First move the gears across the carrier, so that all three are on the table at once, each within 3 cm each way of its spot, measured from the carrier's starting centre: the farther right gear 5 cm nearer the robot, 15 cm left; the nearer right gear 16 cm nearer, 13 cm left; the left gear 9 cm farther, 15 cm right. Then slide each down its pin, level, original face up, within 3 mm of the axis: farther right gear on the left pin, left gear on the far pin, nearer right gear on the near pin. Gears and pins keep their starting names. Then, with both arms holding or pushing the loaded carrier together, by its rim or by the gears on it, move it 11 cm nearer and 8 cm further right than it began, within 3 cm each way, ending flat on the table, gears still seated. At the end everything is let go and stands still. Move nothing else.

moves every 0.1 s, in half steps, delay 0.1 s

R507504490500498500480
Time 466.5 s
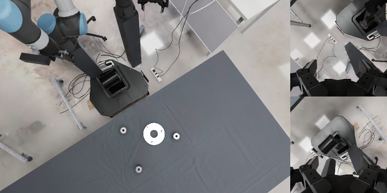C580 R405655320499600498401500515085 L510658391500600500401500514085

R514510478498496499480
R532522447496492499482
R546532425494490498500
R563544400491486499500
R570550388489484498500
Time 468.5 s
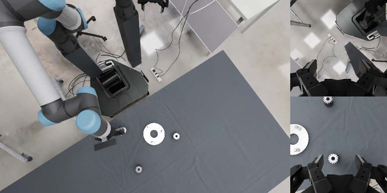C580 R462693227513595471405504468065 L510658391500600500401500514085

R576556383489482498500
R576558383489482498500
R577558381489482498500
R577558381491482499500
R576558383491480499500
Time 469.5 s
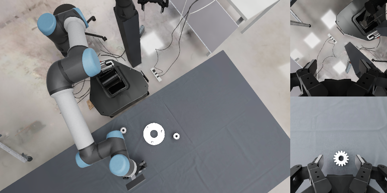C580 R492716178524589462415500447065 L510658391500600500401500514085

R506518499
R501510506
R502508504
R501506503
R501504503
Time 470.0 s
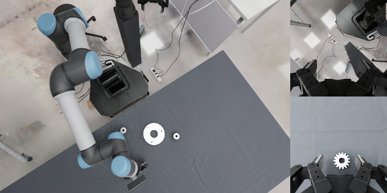C580 R493718177524590463415500447065 L510658391500600500401500514085

R501506503
R501504503
hold
hold
hold
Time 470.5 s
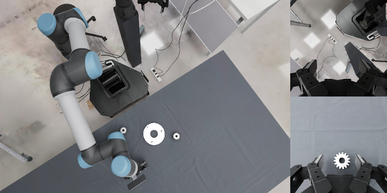C580 R493718177524590463415500447065 L510658391500600500401500514085

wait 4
R493510496
R489520491
R489538491
R492552495
R493546496
R493536496
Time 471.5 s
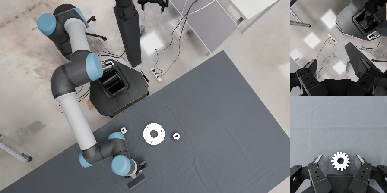C580 R492724177524590463416500446065 L510658391500600500401500514085

R493520496
R495514497
R494508498
R494508498
R495508497
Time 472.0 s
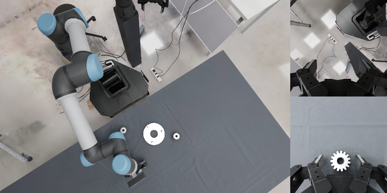C580 R492727177524590463416500446065 L510658391500600500401500514085

R496504495
R495504497
R495504497
R495504497
R495502497
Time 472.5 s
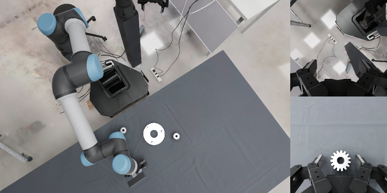C580 R492727177524590463416500446065 L510658391500600500401500514085

R495504497
R495504497
R495500497
R495504497
R495504497
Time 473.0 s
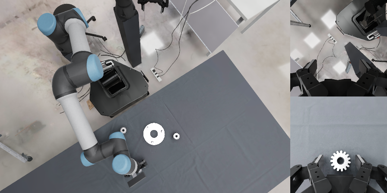C580 R492727177524590463416500446065 L510658391500600500401500514085

R495500497
R495502497
R495502497
R495500497
R495502497500500500460
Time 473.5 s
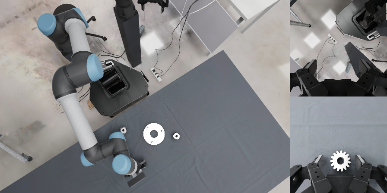C580 R492727177524590463416500446065 L510658391500600500401500514085

R495502497500500500460
R495500497500500500460
R493500496500502500471
R493492496500502500479
R493484496500502500479
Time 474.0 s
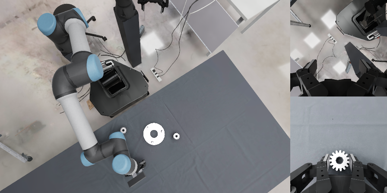C580 R492727177524590463416500446039 L510658391500600500401500514085

R495462497500500500479
R496444495
R494442494
R495454492
R494472494
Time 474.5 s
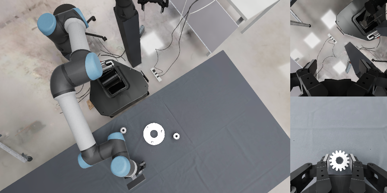C580 R492721177524590464416501446039 L510658391500600500401500514085

R497482493
R496488495
R496490495
R495494497
R496494495
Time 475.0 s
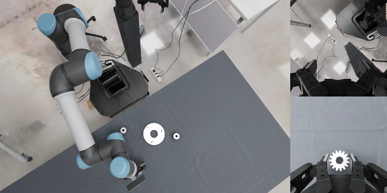C580 R492719177524590463416500446039 L510658391500600500401500514085

R496492495
R496492495
R496496495
R496496495
R496496495
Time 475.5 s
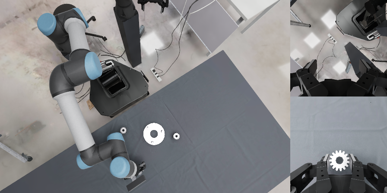C580 R492718177524590463416500446039 L510658391500600500401500514085

R495498497
R495498497
R495498497
R498496496
R498496496
R498496499
hold
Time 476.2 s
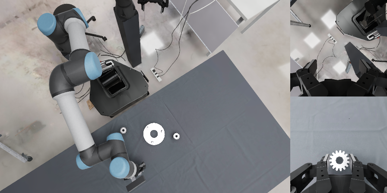C580 R491718176524590463416500446039 L510658391500600500401500514085

hold
hold
hold
R503490507
R509484515
R525472542
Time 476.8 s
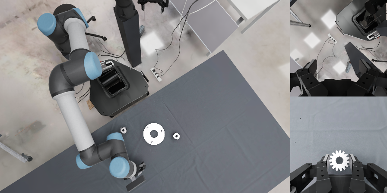C580 R491717177524590463416500446039 L510658391500600500401500514085

R540464564
R558466597500492500490
R569476614498486499490
R576492628500480500490
R576500628500482500490
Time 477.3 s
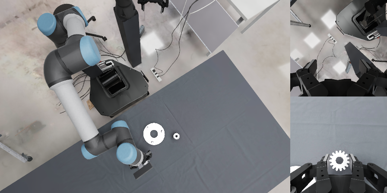C580 R502712195526590464418500442039 L510658391500600500401500514085

R576506628500480500490
R575506627498482499490
R576504628500480500490
R576504628500482500490
R576506628500480500490
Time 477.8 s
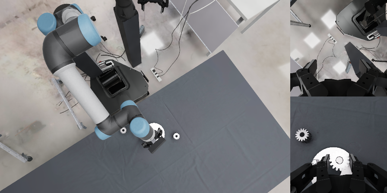C580 R518713224531590468428500431039 L510658391500600500401500514085

R575506627500482500490
R575506627500480500490
R575508627500480500490
R562532607500484500490
R550554588500488500490
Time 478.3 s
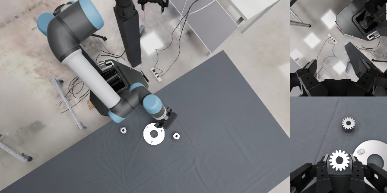C580 R535715251535590473439500421039 L510658391500600500401500514085

R526562548500494500490
R512558525
R501542506
R501534506
R501524506
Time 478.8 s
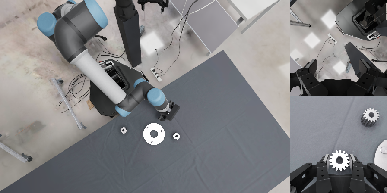C580 R540724259537589474442500419039 L510658391500600500401500514085

R501522506
R501516506502500501526
R499512504502500501526
R499512504500500500526
R501510506499498502516
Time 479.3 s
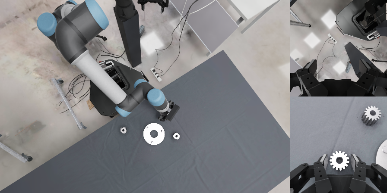C580 R540726259537589474442500419055 L510658391500600500401500514085

R501510506
R499510504
R499510504
R499510504
R499510504
R499510504
R501508503
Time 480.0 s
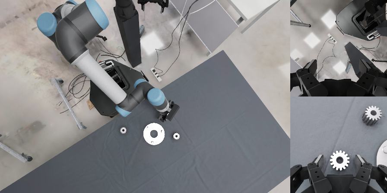C580 R540726260536589474442500418065 L510658391500600500401500514085

R501506503
R501504503
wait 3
R500490500
R500478500
R494440498
R492410495
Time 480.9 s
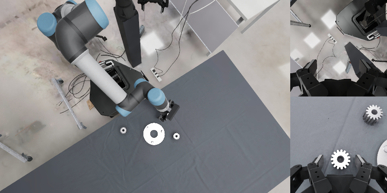C580 R540725260536590474442500418065 L510658391500600500401500514085

R448410478501508498500
R405434462501516498500
R368466450498520499500
R365482448498520499500
R360496447498520499500
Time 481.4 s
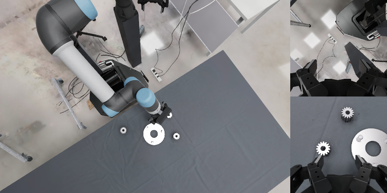C580 R522713255533590472435500424065 L510658391500600500401500514085

R358496446498520499500
R358496446498520499500
R358496446498520499500
R360498447500522500500
R360500447498520499500
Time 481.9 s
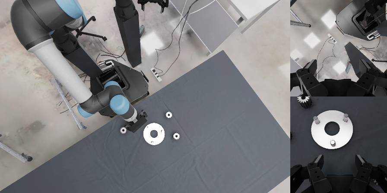C580 R491714243528590467424500435065 L510658391500600500401500514085

R377508454498518499500
R392516461498514499500
R431520474500508500500
R455518481
R484508492
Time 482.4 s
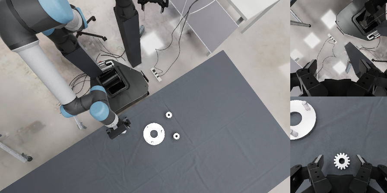C580 R467718235524590464418500443065 L510658391500600500401500514085

R492502495
R497498498
R498496496
R497498498
R498496496
R499496497
R499496497
R498496496
R498496496
R499496497
R499496497
R499496497
R499508497
R501520498
R502536501
R503544502
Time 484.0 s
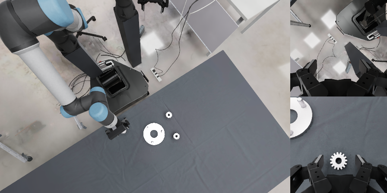C580 R466722234525590463418500443065 L510658391500600500401500514085

R503536502
R502526501
R499512502
R499508502
hold
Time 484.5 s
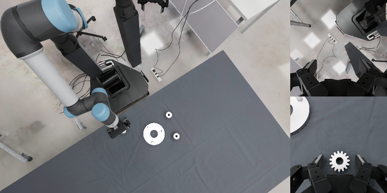C580 R467727234525590463418500443065 L510658391500600500401500514085

hold
R500502500500500500460
R500502500500500500460
R500500500500500500460
R500500500500500500471
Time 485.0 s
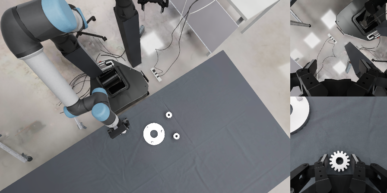C580 R467728234525590463418500443043 L510658391500600500401500514085

R499500502500500500479
R499500502500500500479
R499500502500500500479
hold
hold
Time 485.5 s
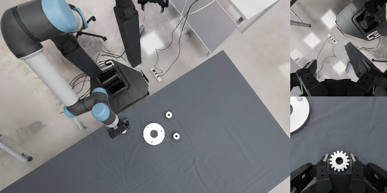C580 R467728235525590463418500443039 L510658391500600500401500514085

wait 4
R500492500
R500482500
R500460500
R501442498
R501442496
R502454494
R502472494
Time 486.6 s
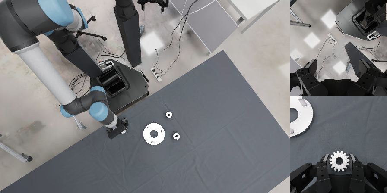C580 R466721235524590464418500443039 L510658391500600500401500514085

R502480494
R502486494
R502488494
R502492497
R502494497
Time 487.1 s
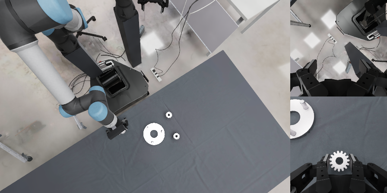C580 R466718235525590464418500443039 L510658391500600500401500514085

R501496498
R501496498
R501496498
R501496498
R501496498
R501496498
R501496498
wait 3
R508492505
R516486513
R540472533
R558466550
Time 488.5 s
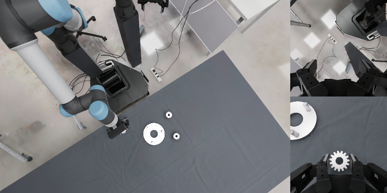C580 R468716236525590463418500443039 L510658391500600500401500514085

R586472573500490500490
R600484584500480500490
R611498594500472500490
R613506595500474500490
R613512595500474500490
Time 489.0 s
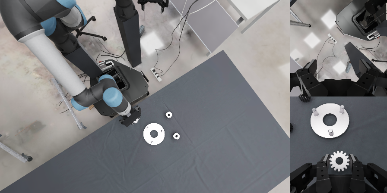C580 R489711253529589466425500434039 L510658391500600500401500514085

R613516595502474501490
R610518595502474501490
R610520595502474501490
R591544580502478501490
R573566564502482501490
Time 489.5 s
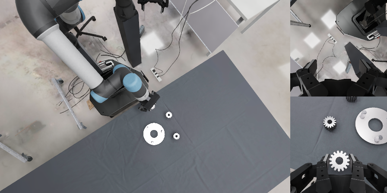C580 R514714274535589473439500421039 L510658391500600500401500514085

R538574534502490501490
R518562516
R502544504
R499536504
R497526505
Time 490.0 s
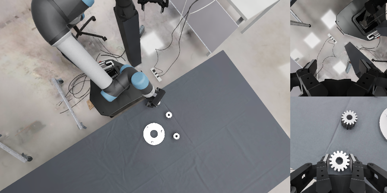C580 R521724280537589475444500417039 L510658391500600500401500514085

R497522505
R497516505502500501526
R498514503502500501526
R498514503502500501526
R497514505502500501516
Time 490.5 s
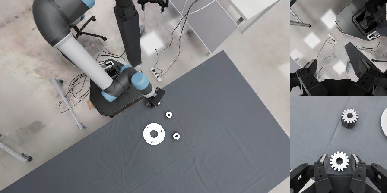C580 R521726280537589475444500417055 L510658391500600500401500514085

R497514505
R497512505
R498512503
R498512503
R498512503
R498512503
R498512503
R498508503
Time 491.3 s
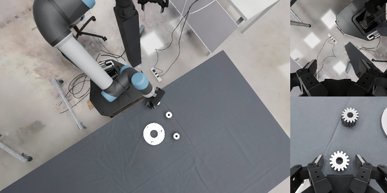C580 R521726280537589475444500417065 L510658391500600500401500514085

R498506503
R499504502
R499504502
R499504502
R499504502
R499504502
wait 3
R500488500
R500476500
R502440497
R505412492
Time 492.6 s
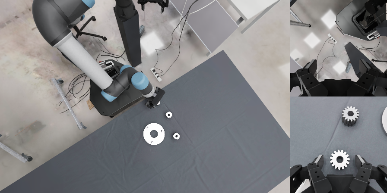C580 R521725281536590476444500417065 L510658391500600500401500514085

R530410450498502499500
R549432413498506499500
R567464379498508496500
R566488373499508497500
R568502370498508499500
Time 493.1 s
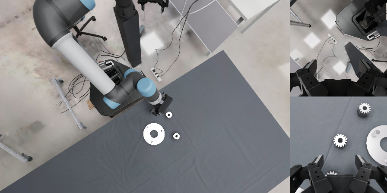C580 R530712266536590474442500419065 L510658391500600500401500514085

R568504370498508499500
R568506370498510499500
R566508369498510499500
R558516385498508499500
R550524401
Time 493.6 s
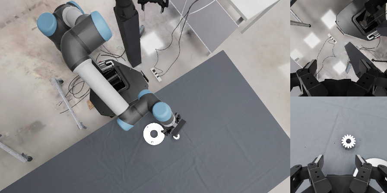C580 R546714237535589471437500423065 L510658391500600500401500514085

R530528436
R517524459
R502514482
R500504488
R496498495
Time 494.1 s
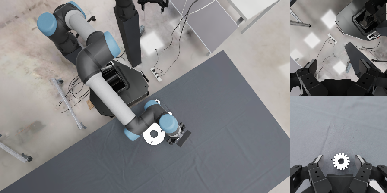C580 R552720226535589471436500423065 L510658391500600500401500514085

R498496496
R498496496
R499492494
R498494496
R498496496
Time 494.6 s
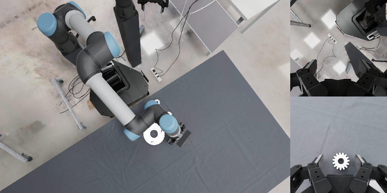C580 R552720226535589471436500423065 L510658391500600500401500514085

R498496496
R499492494
R499492494
R498494496
R498496496
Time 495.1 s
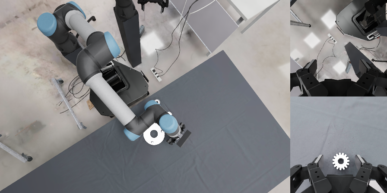C580 R552720226535589471436500423065 L510658391500600500401500514085

R498496496
R499492494
R498494496
R498494496
R498494496
R499492494
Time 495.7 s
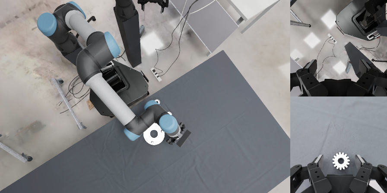C580 R552720226535589471436500423065 L510658391500600500401500514085

R499492494
R499492494
R498494496
R498494496
R498494496
R498492496
